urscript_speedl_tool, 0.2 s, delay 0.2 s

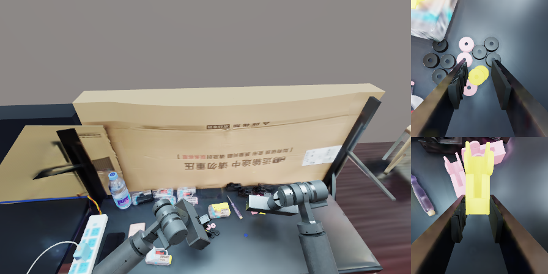R 245 740 466, 5 91 42, 99 0 -13, 23. L 9 784 400, 45 87 21, 42 0 -91, 28. Base. Camera 806, 0 61 80, 100 -1 0

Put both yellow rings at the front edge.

speedl(in_tool([0.000, 0.000, 0.000, 0.00, 0.00, 0.00]), a=5) # right
rq_move(204) # right
speedl(in_tool([-0.001, 0.001, 0.003, 0.00, 0.00, 0.00]), a=5) # left
rq_move(184) # left
set_base([0.000, 0.000, 0.00])
